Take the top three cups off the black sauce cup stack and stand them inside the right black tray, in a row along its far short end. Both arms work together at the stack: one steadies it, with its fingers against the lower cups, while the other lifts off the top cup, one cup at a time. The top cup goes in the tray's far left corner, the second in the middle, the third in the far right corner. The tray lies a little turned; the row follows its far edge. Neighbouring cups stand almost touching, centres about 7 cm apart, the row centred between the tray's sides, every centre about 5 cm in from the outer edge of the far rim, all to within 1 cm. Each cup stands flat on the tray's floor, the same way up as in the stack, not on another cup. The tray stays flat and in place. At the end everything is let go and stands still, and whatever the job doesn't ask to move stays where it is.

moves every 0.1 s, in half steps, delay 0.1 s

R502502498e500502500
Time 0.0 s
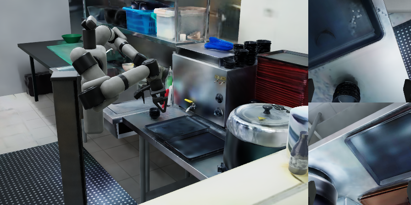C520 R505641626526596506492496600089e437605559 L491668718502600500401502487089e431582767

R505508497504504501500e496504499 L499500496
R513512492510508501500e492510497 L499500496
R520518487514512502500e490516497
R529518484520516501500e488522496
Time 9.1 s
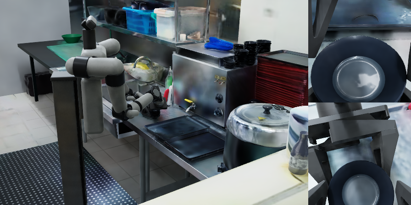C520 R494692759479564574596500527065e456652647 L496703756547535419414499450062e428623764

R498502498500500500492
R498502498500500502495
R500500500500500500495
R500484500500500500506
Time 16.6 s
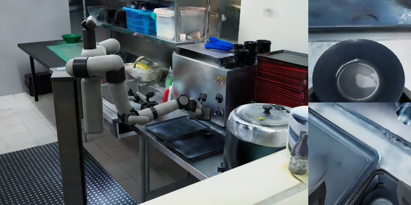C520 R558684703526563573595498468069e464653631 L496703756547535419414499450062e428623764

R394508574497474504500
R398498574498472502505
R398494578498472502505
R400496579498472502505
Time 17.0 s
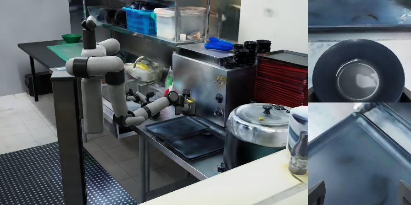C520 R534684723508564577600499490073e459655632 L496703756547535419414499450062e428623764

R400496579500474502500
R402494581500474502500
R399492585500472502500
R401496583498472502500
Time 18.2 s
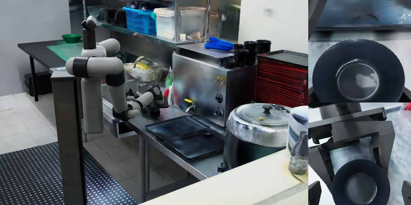C520 R494690758479564574596501527079e457652646 L496703756547535419414499450062e428623764

R499516504
R500514502
R498512502
R498506500
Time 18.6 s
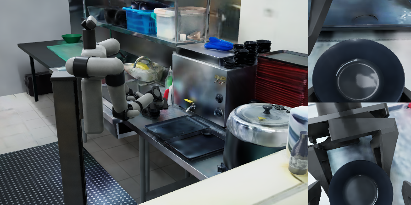C520 R494693759479564574596501527079e456652647 L496703756547535419414499450062e428623764

hold
hold
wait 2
R500504498
hold
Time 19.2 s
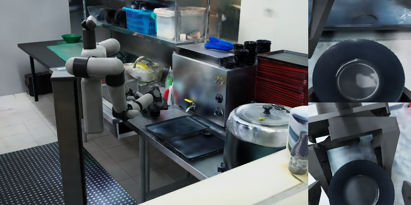C520 R494693758479564574596501527079e456652647 L496703756547535419414499450062e428623764

hold
R500500500500498500495
R500500500500498500495
R500502500498498500492
R498502500498500500492
R498500500500500500492
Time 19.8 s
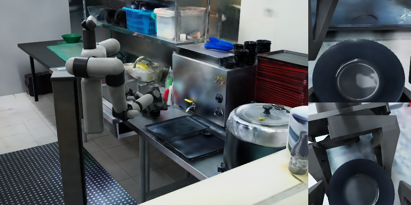C520 R494694758479564574596500527070e456652647 L496703756547535419414499450062e428623764

R500498500500500500492
R500500500500500500492
R500498500500500500492
R500498500500500500495
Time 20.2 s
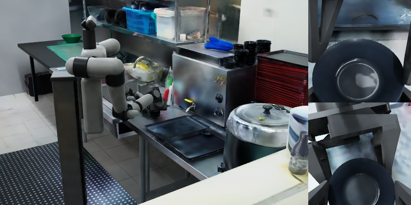C520 R494694758479564574596501527063e456652647 L496703756547535419414499450062e428623764

R500500500500500500495
R500486500500500500506
R500470500
R505454491
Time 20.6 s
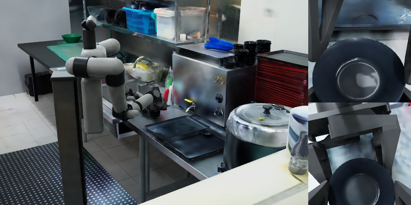C520 R494692758479564574596501527063e456652646 L496703756547535419414499450062e428623764

R513450480
R526466457
R530482444
R530494446
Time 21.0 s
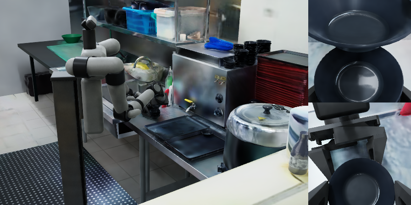C520 R498683752479564574596499527063e458653643 L496703756547535419414499450062e428623764

R522496457
R509494479
R503496492
hold
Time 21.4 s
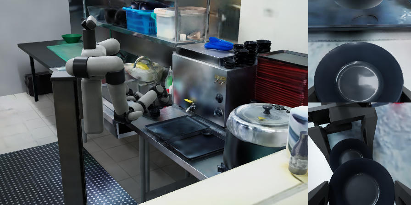C520 R501683747479565574596500527063e459653638 L496703756547535419414499450062e428623764

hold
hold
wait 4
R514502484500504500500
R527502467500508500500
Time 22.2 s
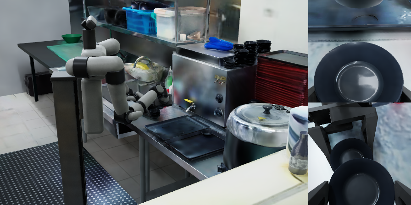C520 R502682746479564574596500527063e459654637 L496703756547535419414499450062e428623764

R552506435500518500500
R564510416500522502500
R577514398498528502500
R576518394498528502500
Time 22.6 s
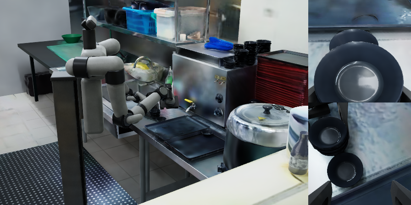C520 R514682733490564576599499514057e458655631 L496703756547535419414499450062e428623764

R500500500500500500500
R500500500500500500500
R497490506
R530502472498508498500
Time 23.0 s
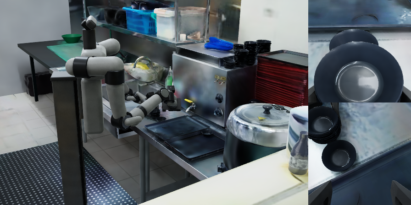C520 R518681727493563577600501508057e457656628 L496703756547535419414499450062e428623764

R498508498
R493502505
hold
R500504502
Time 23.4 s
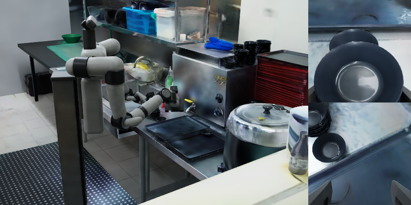C520 R521681724495564577600500507057e457656627 L496703756547535419414499450062e428623764

R490510513500494500500
R480516523500486498500
R466530542500474498507
R456532554500466500507
R453532562500462500512
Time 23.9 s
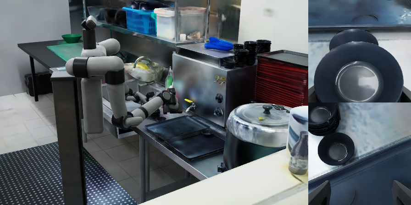C520 R516687729487565575598500518062e459655629 L496703756547535419414499450062e428623764

R450530566500460498508
R458526557500466498509
R463522547500470498506
R477522533502480498506
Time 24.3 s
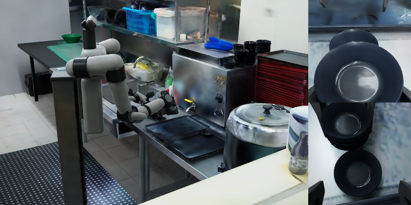C520 R506695741467565569590500543075e464651637 L496703756547535419414499450062e428623764

R484526524500486500500
R492524513500492500500
R499518506
R503512505
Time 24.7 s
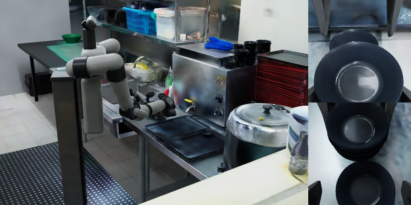C520 R503700744462565566587501549078e466648642 L496703756547535419414499450062e428623764

R502514502
R502508502
R502506502
R502504502
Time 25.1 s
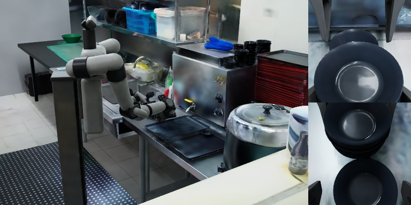C520 R503702744462565566587501549078e466648642 L496703756547535419414499450062e428623764

hold
hold
hold
hold
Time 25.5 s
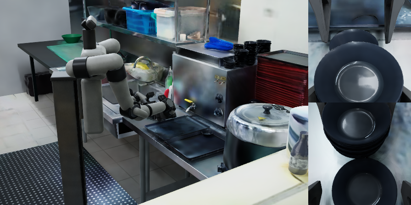C520 R503702745462565566587500550078e466648643 L496703756547535419414499450062e428623764

hold
R501502504
R503504505
R503506505
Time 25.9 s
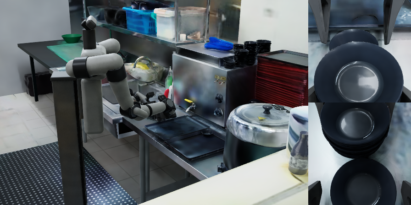C520 R503703745462565566587500550078e466648643 L496703756547535419414499450062e428623764

R504506503
hold
hold
R502498500500500498495
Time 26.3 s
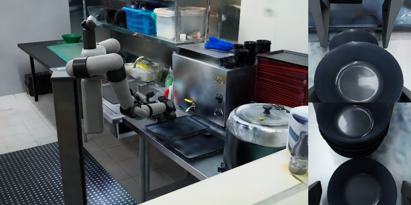C520 R503704745462565566587500550078e466647644 L496703756547535419414499450062e428623764

R502498500500500498495
R502498500500500500492
R500500500500500500492
R500498500500498500492
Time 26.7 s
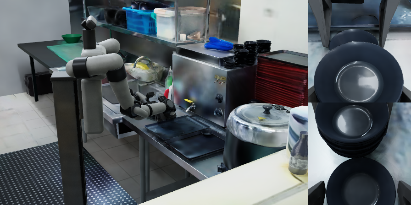C520 R504704745462565566587500549068e466647644 L496703756547535419414499450062e428623764

R500498500500498500492
R500498500500500500492
R500500500500500500495
R498502500500500502495
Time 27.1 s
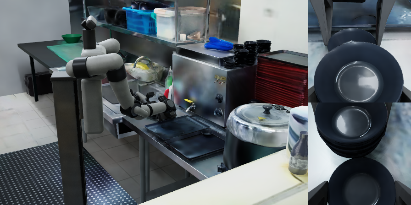C520 R504703746462565566587499550063e466647644 L496703756547535419414499450062e428623764

R501488494500500500506
R505474491
R509460481
R510452475
